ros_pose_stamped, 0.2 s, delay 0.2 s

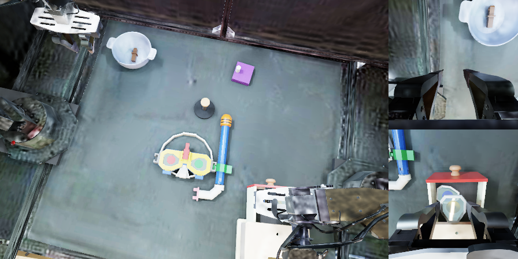R -65 -204 135, 0 1 -100, 11 -99 -1, 41. L 212 353 148, 1 0 -100, 7 -100 0, 30. Camera -101 -10 727, 26 5 -96, 21 -98 1
right_pose: {position: {x: -0.0655, y: -0.2041, z: 0.1355}, orientation: {x: -0.998, y: -0.056, z: 0.000, w: 0.003}}
right_gripper: {position: 0.0407}
left_pose: {position: {x: 0.2116, y: 0.3531, z: 0.1480}, orientation: {x: -0.999, y: -0.034, z: -0.004, w: 0.000}}
left_gripper: {position: 0.0297}

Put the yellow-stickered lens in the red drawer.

right_pose: {position: {x: -0.0676, y: -0.2050, z: 0.1331}, orientation: {x: -0.998, y: -0.060, z: 0.000, w: -0.006}}
right_gripper: {position: 0.0000}
left_pose: {position: {x: 0.2113, y: 0.3532, z: 0.1482}, orientation: {x: -0.999, y: -0.034, z: -0.003, w: 0.000}}
left_gripper: {position: 0.0301}
